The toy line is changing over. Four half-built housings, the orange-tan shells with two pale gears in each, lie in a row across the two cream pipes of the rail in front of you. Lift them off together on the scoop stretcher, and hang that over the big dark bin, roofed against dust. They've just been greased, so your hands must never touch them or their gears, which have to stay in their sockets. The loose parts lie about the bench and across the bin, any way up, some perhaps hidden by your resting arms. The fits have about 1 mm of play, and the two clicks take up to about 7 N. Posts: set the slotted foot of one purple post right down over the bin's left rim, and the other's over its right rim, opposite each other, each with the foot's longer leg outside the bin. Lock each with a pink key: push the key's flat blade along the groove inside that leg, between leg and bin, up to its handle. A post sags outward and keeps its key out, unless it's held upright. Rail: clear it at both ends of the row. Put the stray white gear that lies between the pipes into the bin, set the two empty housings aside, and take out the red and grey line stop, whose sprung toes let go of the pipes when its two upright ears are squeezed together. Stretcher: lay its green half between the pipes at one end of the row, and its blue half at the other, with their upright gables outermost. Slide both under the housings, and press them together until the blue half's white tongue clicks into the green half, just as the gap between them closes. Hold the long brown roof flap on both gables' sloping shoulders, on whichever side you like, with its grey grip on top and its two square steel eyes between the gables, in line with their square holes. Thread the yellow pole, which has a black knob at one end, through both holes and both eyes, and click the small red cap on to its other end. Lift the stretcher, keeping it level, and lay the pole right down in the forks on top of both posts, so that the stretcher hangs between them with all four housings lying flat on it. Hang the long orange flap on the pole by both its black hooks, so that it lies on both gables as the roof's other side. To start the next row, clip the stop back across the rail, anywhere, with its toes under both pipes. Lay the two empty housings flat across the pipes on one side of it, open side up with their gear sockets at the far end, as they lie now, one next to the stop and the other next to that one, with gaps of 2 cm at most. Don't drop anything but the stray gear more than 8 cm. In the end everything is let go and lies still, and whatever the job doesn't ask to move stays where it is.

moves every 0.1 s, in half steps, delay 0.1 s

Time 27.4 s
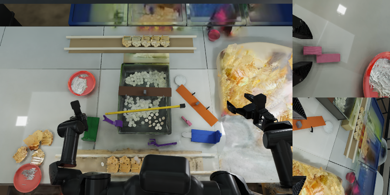C569 R622773354470558576593499538106e638723222 L380843344460584537589525539047e408754248

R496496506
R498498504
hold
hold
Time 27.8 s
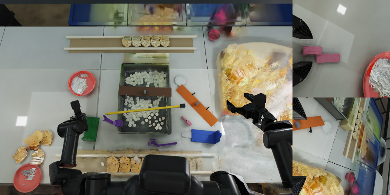C569 R621773355470557576593500537106e639720223 L380843344460584537589525539047e408754248

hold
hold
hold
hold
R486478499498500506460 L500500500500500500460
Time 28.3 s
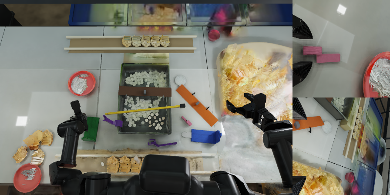C569 R621773355470557576593500537106e639720223 L380843344460584537589525539047e408754248

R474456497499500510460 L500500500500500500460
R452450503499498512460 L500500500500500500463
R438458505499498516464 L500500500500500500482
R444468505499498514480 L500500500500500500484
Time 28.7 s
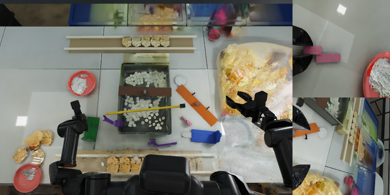C569 R615766355465556575593508537065e639719224 L380843344460584537589525539017e408754248

R440486505499496512489 L500500500500500500484
R428498508499494510500 L500500500500500500484
R420504506499492512500
R446502503498494508500
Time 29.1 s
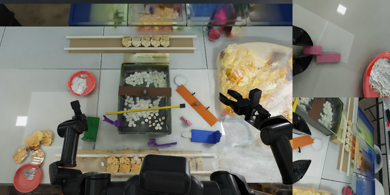C569 R602763356459553574591517539050e640719227 L380843344460584537589525539017e408754248

R448506505498494506500 L502486500
R434506508498492508500 L502472500
R422512506499490510500 L498462502
R448508505500494506500 L496474500
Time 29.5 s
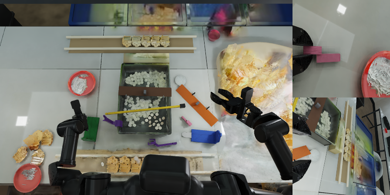C569 R590764357452551572588523542050e640718231 L381840344461584537589524539017e407753247

R448508503500494506500 L514478497502506496490
R434506506500492506500 L532476494500512494490
R422510504498488508500 L536470496502514494490
R446504503500492506500 L524480499502510496490
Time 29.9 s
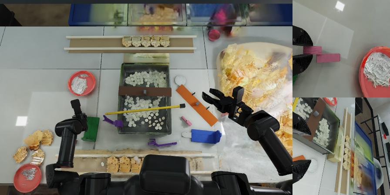C569 R579766359447549569585527546050e640718236 L385835344465585539591521535017e405752244

R446502505500492506500 L529490484500510496490
R434504506500490506500 L547492471502512494490
R422502506502490506500 L558492467502516492490
R448500505502494504500 L537496476500510494490
